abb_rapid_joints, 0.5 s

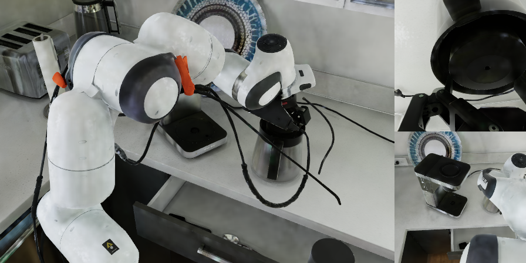R joints -48 9 -1 -119 8 154 -11, 510 450 175, 29 31 -91, -71 70 1, 86. Camera 193 -501 909, 4 78 -63, 100 -5 0
MoveAbsJ [-47.9,9.0,-0.8,-119.1,7.6,154.5,-10.7], vmax, fine, tool0;
g_MoveTo 86.0;

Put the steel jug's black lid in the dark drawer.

MoveAbsJ [-50.4,10.4,1.4,-119.6,14.5,151.1,-24.2], vmax, fine, tool0;
g_MoveTo 46.9;
